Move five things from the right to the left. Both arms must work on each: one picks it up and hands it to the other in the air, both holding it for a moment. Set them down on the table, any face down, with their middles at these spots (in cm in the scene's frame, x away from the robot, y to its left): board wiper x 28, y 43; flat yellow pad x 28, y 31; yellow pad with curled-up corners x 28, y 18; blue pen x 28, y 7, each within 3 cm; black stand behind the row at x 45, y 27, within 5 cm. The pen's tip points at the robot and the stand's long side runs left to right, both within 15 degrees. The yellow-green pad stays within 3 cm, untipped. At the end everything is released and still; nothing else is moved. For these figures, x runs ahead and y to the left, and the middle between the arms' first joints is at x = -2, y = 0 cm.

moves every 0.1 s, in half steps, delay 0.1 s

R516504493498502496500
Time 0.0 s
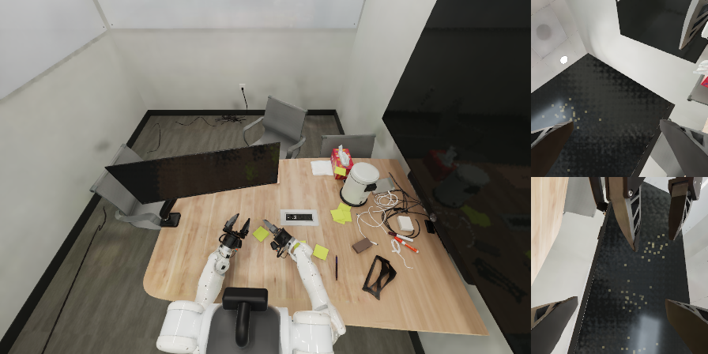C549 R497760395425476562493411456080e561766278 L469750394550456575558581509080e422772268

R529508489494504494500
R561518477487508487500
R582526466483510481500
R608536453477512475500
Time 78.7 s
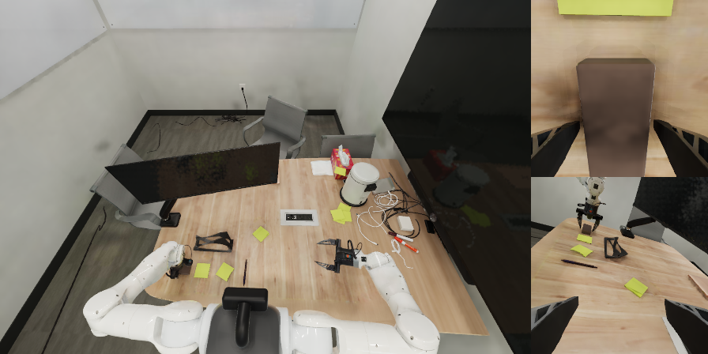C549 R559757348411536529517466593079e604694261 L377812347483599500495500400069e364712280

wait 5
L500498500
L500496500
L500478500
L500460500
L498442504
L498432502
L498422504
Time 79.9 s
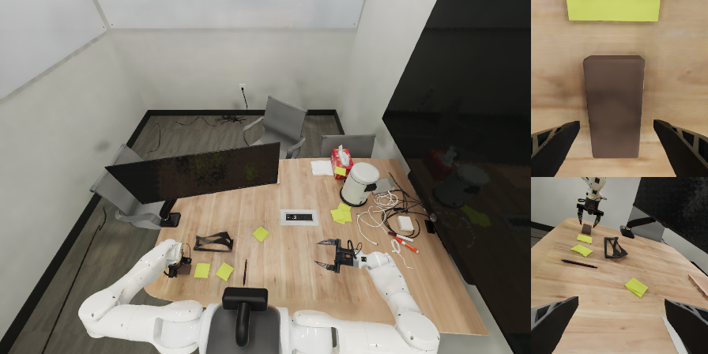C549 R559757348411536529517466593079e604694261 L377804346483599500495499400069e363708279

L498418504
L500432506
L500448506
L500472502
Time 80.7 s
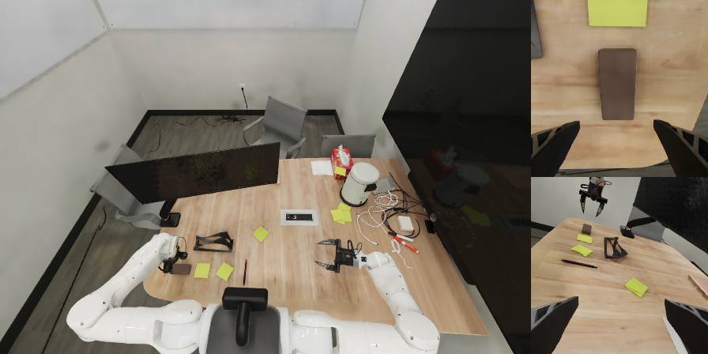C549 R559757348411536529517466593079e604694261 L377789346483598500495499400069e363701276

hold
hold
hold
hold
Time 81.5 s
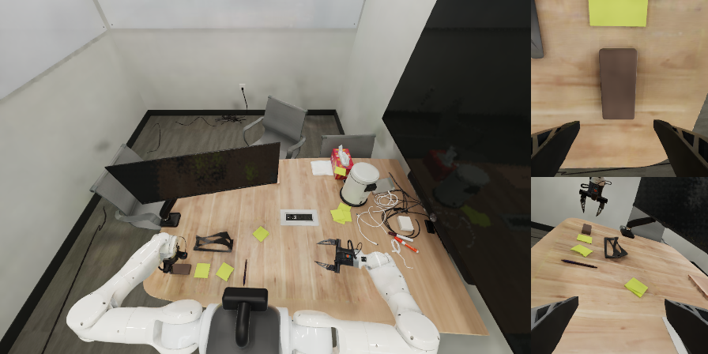C549 R559757348411536529517466593079e604694261 L377788347483599500495500400069e363701276

hold
hold
hold
hold
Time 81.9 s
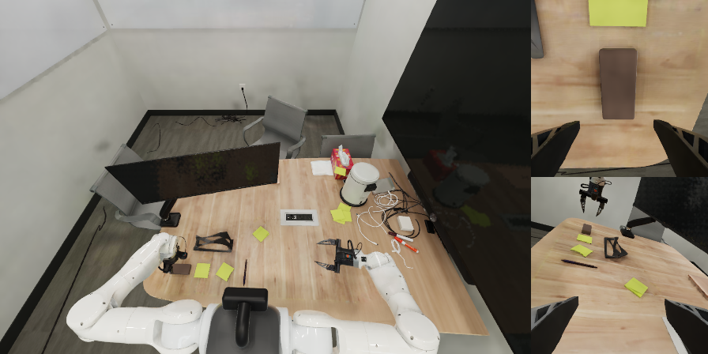C549 R559757348411536529517466593079e604694261 L377788347483599500495500400069e363701276

done
